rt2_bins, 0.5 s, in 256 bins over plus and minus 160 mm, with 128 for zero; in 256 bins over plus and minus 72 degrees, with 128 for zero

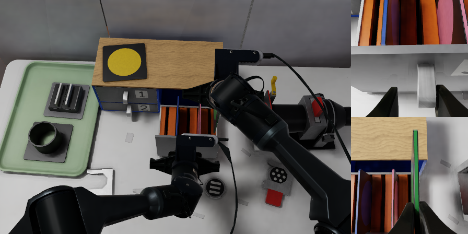R 384 -92 272, 52 -1 -85, -1 -100 0, 4. L 304 -20 110, 70 -1 -72, -2 -100 -1, 30. Camera -17 -7 956, 44 1 -90, 3 -100 0

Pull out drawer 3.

0 128 126 128 128 128 128 255 113 129 149 127 128 128 177
